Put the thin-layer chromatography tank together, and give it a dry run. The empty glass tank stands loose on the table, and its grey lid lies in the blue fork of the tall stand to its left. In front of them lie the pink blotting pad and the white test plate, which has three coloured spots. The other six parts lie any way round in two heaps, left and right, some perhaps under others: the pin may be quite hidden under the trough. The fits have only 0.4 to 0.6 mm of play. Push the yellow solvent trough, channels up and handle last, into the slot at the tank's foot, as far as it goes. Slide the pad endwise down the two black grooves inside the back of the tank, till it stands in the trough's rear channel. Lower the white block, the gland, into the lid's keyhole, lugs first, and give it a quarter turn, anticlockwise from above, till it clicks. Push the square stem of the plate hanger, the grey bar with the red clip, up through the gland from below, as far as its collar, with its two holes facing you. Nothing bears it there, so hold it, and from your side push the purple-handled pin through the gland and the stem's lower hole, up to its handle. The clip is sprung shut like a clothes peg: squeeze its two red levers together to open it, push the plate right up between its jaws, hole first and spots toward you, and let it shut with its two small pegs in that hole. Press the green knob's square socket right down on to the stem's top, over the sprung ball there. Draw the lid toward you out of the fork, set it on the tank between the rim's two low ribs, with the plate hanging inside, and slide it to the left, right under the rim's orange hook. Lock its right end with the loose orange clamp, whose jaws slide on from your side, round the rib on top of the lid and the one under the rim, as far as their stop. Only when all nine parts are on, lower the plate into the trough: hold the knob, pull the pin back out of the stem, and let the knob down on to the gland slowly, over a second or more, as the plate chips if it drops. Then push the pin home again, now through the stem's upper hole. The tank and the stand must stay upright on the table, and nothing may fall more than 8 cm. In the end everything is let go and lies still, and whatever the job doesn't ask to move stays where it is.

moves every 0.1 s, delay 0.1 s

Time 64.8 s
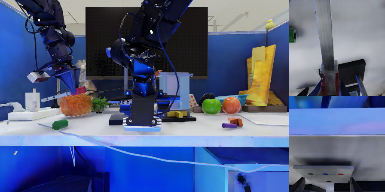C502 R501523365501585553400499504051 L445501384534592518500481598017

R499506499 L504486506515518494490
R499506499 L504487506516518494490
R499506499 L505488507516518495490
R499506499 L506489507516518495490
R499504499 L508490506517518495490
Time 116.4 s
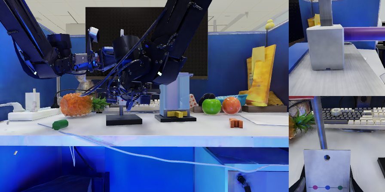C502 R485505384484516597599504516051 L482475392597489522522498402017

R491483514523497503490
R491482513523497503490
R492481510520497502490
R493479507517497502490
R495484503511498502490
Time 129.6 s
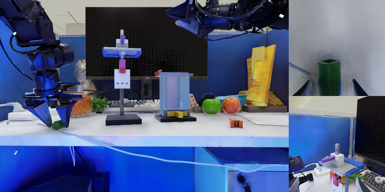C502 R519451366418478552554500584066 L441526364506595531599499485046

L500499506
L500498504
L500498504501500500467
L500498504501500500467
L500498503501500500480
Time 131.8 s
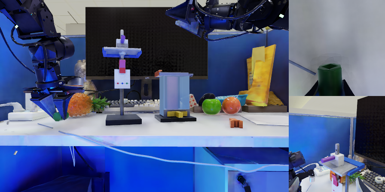C502 R519451366418478552554500584066 L441521365506594533599499485024

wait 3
L500499500498481493490
L500500500497462486490
L500501500497450481490
L500501499496446480490
L500501500496445479490
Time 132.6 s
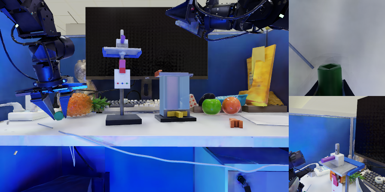C502 R519451366418478552554500584066 L442520365506594533594484529024

L500501500496445480490
L499501500496445480490
L499501499496445480490
L499501499496445480490
L499501499496445480490
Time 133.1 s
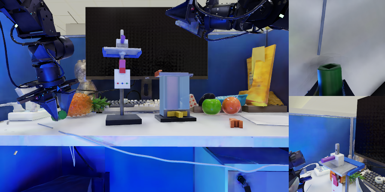C502 R519451366418478552554500584066 L442520366506594534533466588024

L507484505499461480490
L515466511502477480490
L518453516505486480490
L517453515504489480490
L514455513503490481490
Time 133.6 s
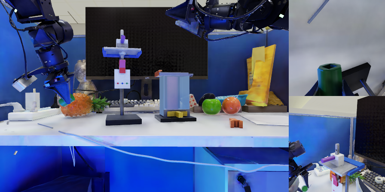C502 R519451366418478552554500584066 L447506372518589542478462590024

L514453514503490481490
L513452515503490481490
L513451516504490480490
L513452515504490480490
L514451516504490480490
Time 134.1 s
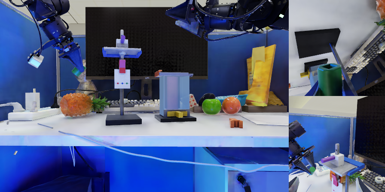C502 R519451366418478552554500584066 L453482381535577553453465581024

L516451516504490480490
L517452516504490480490
L520458515504491481490
L524461514504492481490
L527465513504492482490
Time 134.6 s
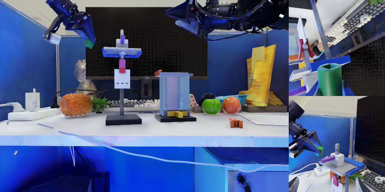C502 R519451366418478552554500584066 L461457388546558567431476568024

L527467512504492483490
L527472511504493485490
L525476510503493486490
L526478509503493487490
L527478509504493487490
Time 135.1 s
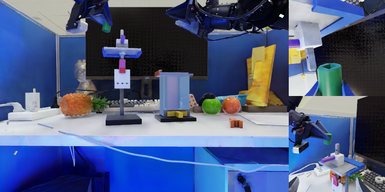C502 R519451366418478552554500584066 L473444392550544575420489560024

L523483507503494489490
L516489506503495492490
L511493506502496494490
L509495506502497495490
L507498505501498497490
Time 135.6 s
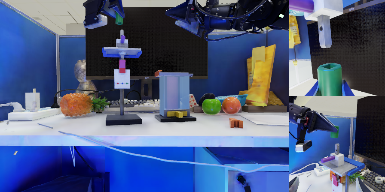C502 R519451366418478552554500584066 L481439393550535579416497554024

L505501504
L502504504
L502507504
L502506503501499498490
L502502502
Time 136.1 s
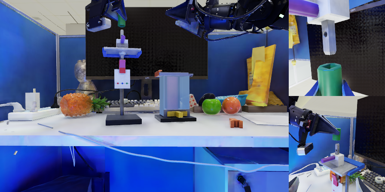C502 R519451366418478552554500584066 L482441394550535579416498554024

L501497502
L500495501
L500495501
L500495501
L500498501
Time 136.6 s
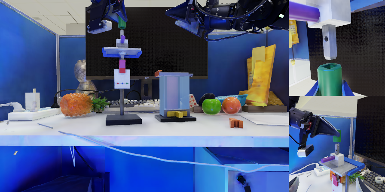C502 R519451366418478552554500584066 L482441394550534580415498553024

hold
hold
hold
L499502500
L499504500
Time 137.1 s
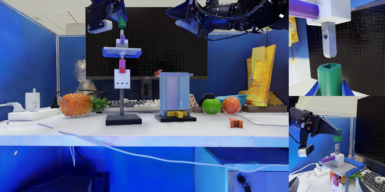C502 R519451366418478552554500584066 L482441394550533580415498553024

L499503501
hold
L500502501
L500504500
L500506500
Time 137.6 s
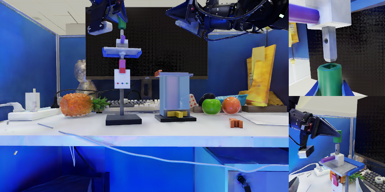C502 R519451366418478552554500584066 L482442394550533580415498553024

L500505500
L500505501
L499505501
L500506500
L500507500
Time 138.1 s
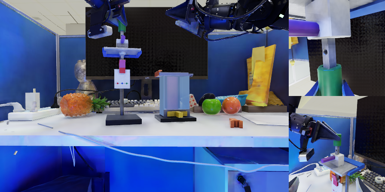C502 R519451366418478552554500584066 L482445394549533581415498553024

L500507500
L500509500
L500509500
L500509500
L500509500
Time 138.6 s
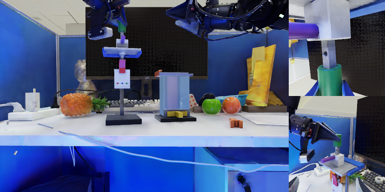C502 R519451366418478552554500584066 L482445394550531581415498553024

L500509500
L500509500
L500509500
L500509500
L500508500
L500507500
L501502500
hold
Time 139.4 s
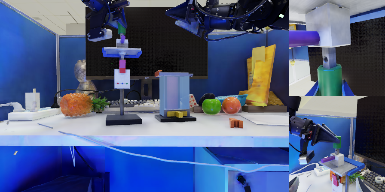C502 R519451366418478552554500584066 L482446394550532581415498553024

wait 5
L500501500500500500519
L500501500500500501519
L500499500501500500513
L500491500504500499500
L500489501504500499500
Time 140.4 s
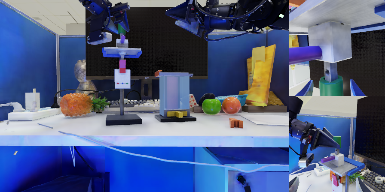C502 R519451366418478552554500584066 L482450394549536579415499553041

L499490500503500499500
L499492500
L500494500
L500497500
L496496495
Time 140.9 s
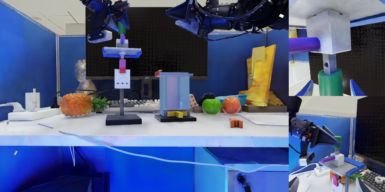C502 R519451366418478552554500584066 L482448394549533580415498553041

L493495489
L489494483
L487495480
L492499487511507518500
L498503495522514536500
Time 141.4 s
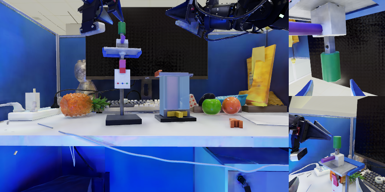C502 R519451366418478552554500584066 L478443388549531581416494553041

L501507499528518547500
L501506500530519549500
L501506500530520550500
L501506500530520550500
L501506500531520551500
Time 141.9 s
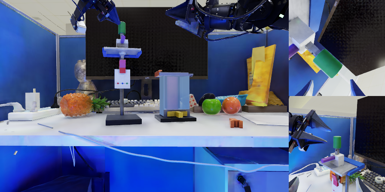C502 R519451366418478552554500584066 L478443387550531581470419550041

L501506500531520551500
R490501505496506498500 L501506501531520551500
R480501510492513495500 L501506501531520550500
R476500513489517493495 L501507501530520550500
R478500515489519492495 L501506501530519551500
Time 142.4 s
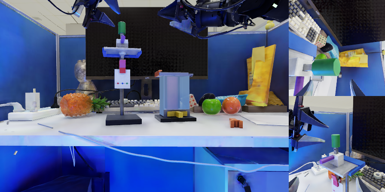C502 R513451367422484560560504580065 L478444386551531580543410508041

R479502515488519492494 L500506501531519551500
R478501514489519492500 L500506501531519551500
R482500512490517493495 L490510491523516535500
R486501511492514494500 L479513481514513520500
R489504510492512494500 L475509478509510510500
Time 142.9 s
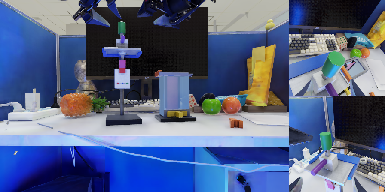C502 R501449372440504580580507559057 L475447384552533579584462461041

R493503506495508496500 L484503485507507505500
R493502504496506497500 L489504487505507504500
R493502504496506497500 L490507487504507504500
R493501504497505498500 L489506488504506503500
R494501503497504498500 L491505490503505503500
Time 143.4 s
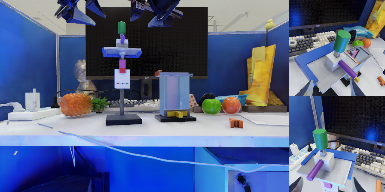C502 R496451375452514586588505548056 L466449376557530576582474449041

R496501503498504499500 L493505492502504502500
R496500502498503499500 L495505493502503502500
R497500502498503500500 L496505494501503502500
R497499501499502500500 L496504495501503502500
R497499501499502500500 L496505495501503501500
